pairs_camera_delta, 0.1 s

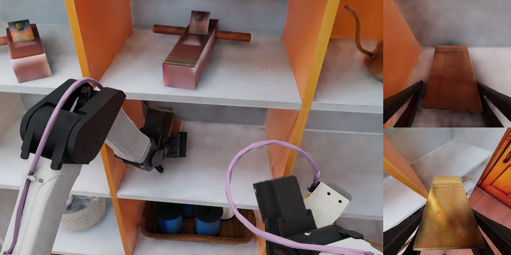R 222 181 605, 48 6 87, 72 54 -43, 66. L -81 35 919, 4 -11 99, 100 5 -3, 89. Camera 617, 0 -78 -62

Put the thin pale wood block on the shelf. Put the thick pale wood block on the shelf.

R: position x=+0 y=+0 z=+0 rotation rx=+0.0 ry=+0.1 rz=+0.0 grip=-42 | L: position x=+5 y=-34 z=-27 rotation rx=+3.4 ry=+0.6 rz=-1.0 grip=+1
